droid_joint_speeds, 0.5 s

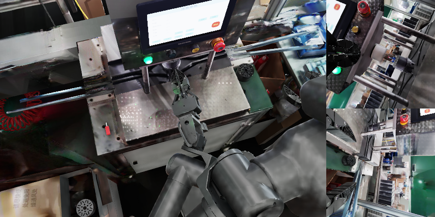R joints 73 -8 -8 -149 -8 -5 6, 263 -232 584, 95 14 -26, 15 -99 1, 105. L joints 26 56 -22 -140 -132 19 -35, 411 176 659, 98 -19 -3, 16 90 -40, 0. Camera 28 394 1423, 35 -15 -93, -40 -92 0

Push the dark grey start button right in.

[0.00, 0.00, 0.00, 0.00, 0.00, 0.00, 0.00, 0.00, -0.10, -0.27, 0.00, 0.04, 0.20, 0.25, 0.28, 1.00]
